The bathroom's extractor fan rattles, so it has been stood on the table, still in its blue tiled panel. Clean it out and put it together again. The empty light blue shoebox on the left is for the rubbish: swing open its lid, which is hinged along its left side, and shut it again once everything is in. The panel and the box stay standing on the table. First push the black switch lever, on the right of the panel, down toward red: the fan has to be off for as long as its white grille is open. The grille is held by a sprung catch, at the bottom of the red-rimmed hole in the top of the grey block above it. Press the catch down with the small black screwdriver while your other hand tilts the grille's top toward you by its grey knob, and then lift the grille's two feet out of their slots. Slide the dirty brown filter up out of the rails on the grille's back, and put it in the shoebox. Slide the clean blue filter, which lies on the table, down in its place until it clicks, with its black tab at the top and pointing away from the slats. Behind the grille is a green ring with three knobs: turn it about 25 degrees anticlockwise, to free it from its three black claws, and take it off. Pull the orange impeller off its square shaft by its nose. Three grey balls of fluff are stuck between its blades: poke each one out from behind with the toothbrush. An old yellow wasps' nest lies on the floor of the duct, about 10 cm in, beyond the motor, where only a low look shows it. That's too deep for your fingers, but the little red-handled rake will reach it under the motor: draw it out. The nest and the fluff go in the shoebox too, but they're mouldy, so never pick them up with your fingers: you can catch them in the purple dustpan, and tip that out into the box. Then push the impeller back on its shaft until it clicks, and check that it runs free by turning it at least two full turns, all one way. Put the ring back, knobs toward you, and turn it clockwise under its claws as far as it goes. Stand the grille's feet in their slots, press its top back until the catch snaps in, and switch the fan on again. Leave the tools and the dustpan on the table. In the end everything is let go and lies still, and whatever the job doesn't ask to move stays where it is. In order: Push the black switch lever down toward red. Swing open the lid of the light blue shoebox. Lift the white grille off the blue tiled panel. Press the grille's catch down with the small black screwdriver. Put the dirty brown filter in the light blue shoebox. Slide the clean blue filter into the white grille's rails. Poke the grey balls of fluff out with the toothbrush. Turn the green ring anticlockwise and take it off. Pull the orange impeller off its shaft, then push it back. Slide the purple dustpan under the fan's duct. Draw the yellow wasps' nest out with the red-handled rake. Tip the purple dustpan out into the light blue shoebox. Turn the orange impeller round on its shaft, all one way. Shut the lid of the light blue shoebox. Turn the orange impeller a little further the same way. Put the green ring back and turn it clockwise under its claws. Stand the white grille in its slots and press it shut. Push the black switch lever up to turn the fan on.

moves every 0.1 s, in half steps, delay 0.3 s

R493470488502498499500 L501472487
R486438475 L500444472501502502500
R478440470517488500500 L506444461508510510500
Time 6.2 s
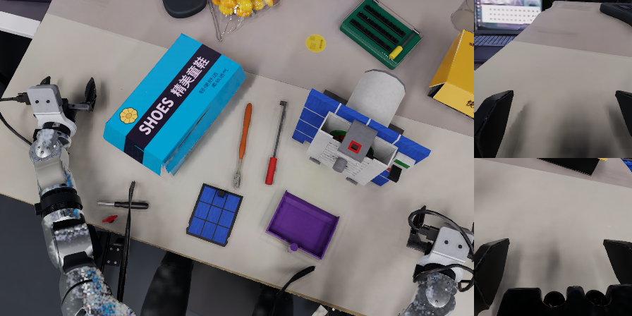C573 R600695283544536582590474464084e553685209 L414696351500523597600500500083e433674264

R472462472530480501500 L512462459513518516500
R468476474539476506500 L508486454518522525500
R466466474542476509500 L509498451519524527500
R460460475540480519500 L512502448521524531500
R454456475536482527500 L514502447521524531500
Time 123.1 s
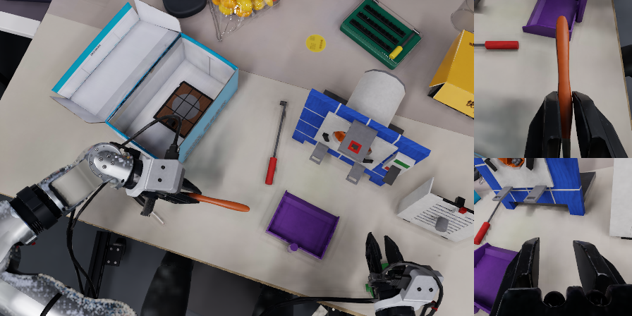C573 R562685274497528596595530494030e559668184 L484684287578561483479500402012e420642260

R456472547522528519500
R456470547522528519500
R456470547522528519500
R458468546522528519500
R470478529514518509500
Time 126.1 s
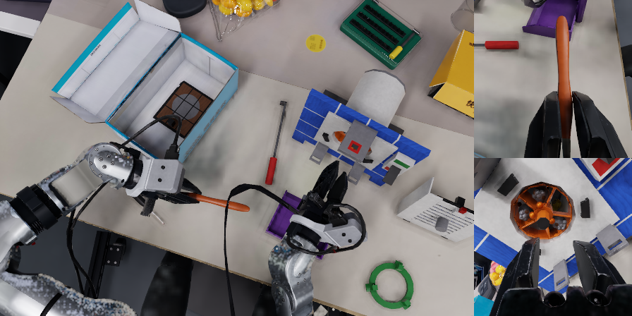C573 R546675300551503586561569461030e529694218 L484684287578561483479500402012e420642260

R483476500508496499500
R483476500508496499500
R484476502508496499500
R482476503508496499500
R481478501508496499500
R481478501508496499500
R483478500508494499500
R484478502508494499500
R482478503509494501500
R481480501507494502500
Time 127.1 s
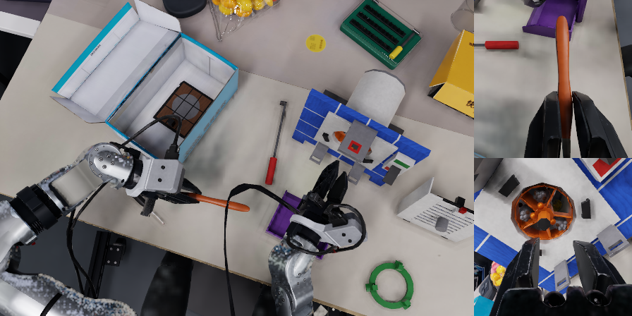C573 R546675300551503586561570462030e529694218 L484684287578561483479500402012e420642260

R481480501507496502500
R481480501507496502500
R481480501506496500500
R483478500508494499500
R484478502508494499500
R482478503508494499500
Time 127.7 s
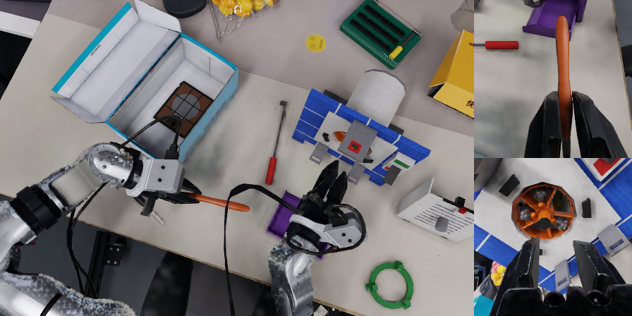C573 R546675300551503586561570462030e529694218 L484684287578561483479500402012e420642260

R481478501507496502500
R481478501507496502500
R483478500506496500500
R482478503508494499500
R482476503508494499500
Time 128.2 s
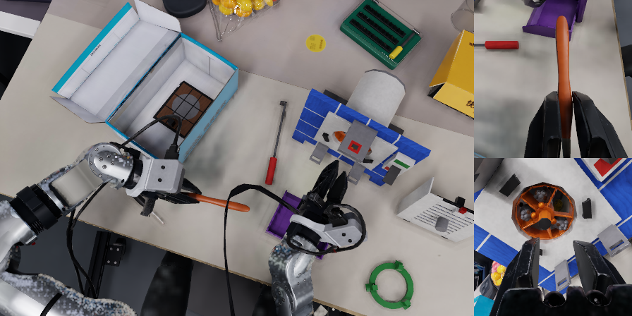C573 R546675300551503586561570462030e529694218 L484684287578561483479500402012e420642260

R482476503508494499500
R483478500508496499500
R483478500508496499500
R484478502508496499500
R484478502508496499500
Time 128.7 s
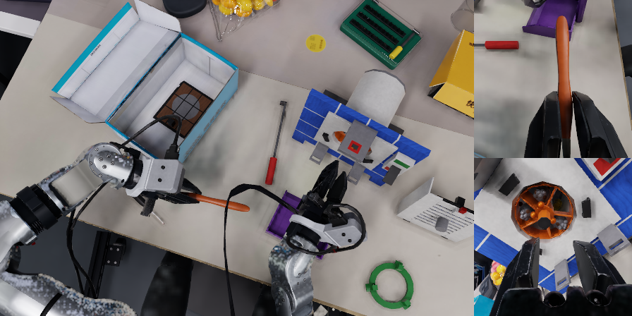C573 R546675300551503586561570462030e529694218 L484684287578561483479500402012e420642260

R482478503508494499500
R481478501508494499500
R481478501508494499500
R483478500507496502500
R483478500507496502500
R483478500507496502500
R482478503508494499500
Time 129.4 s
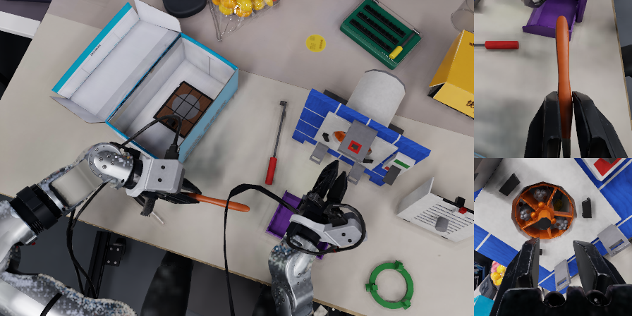C573 R546675300551503586561570462030e529694218 L484684287578561483479500402012e420642260

R482478503508494499500
R484482502506496500500
R487482501506496500500
R487482501506496500500
R487482501506496500500
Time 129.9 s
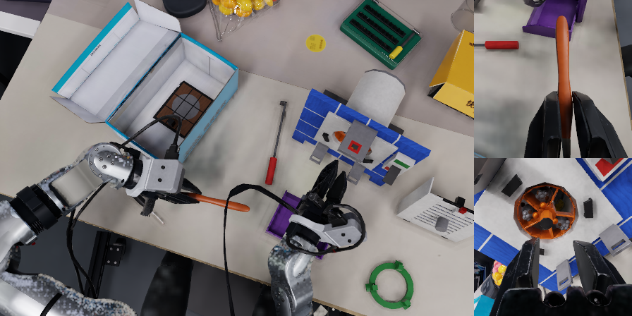C573 R546674300550502586561570462030e529694218 L484684287578561483479500402012e420642260

R487484501506496500500
R488484502506496500500
R488484502506496500500
R488486502
R487486501
R487486501
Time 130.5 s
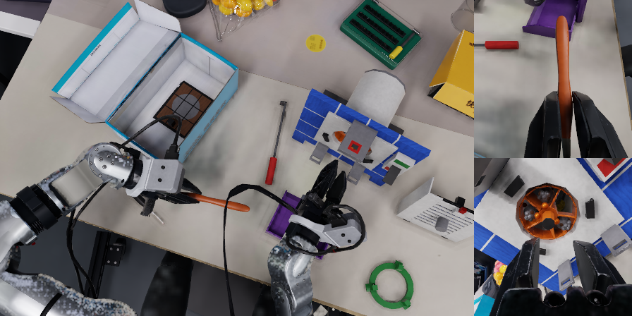C573 R545674300550502586561570463030e529694218 L484684287578561483479500402012e420642260

R488486502
R488486502
R487486501
R487486501
R487486501
R488486502
R490486502
R492488501
R492490501
R492490501
R492490501
R492490501
R494490500
R496490500
R496492500
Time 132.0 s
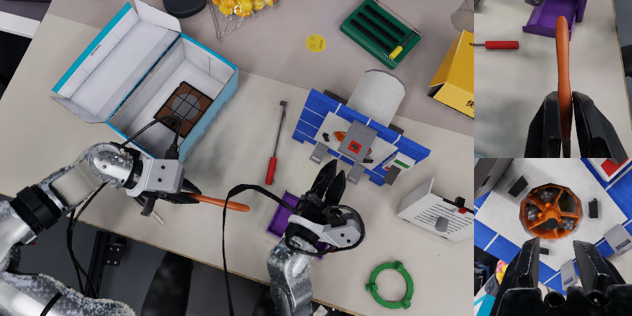C573 R545673300549501587561571464030e529694218 L484684287578561483479500402012e420642260

R496492500
R496494501
R496494501
R504492516
R513492529
R521496537
R523500536
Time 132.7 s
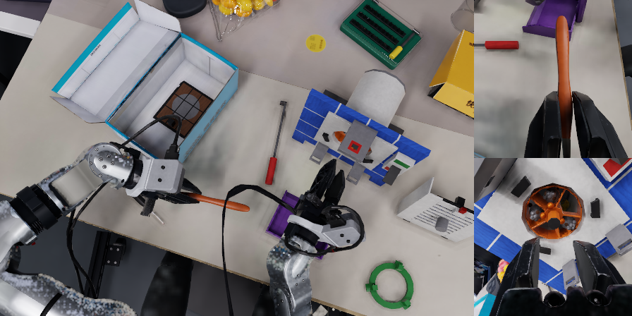C573 R544673300549500587561571465030e529693219 L484684287578561483479500402012e420642260

R519500533
R516500530
R510500520
R505498509
R501496502502500499470
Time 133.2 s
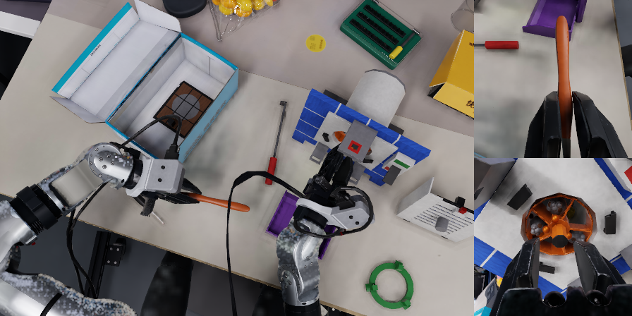C573 R548672307549500587562571466030e531692224 L484684287578561483479500402012e420642260

R498494501504500499470
R498494501504500499484
R500496500502500499488
R500496500502500499489
R500496500502500499489
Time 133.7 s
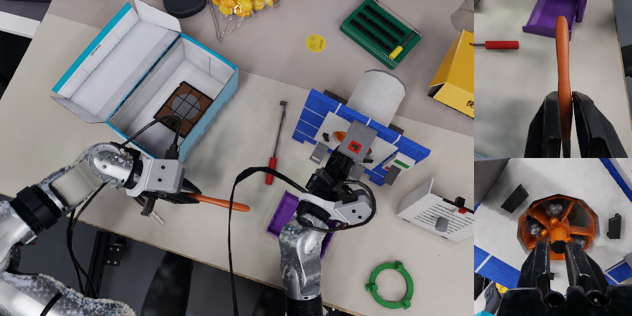C573 R549672309548500588562571466013e531691225 L484684287578561483479500402012e420642260

R496496495
R493496488
R491496482
R490496480
R485498472
R480498465
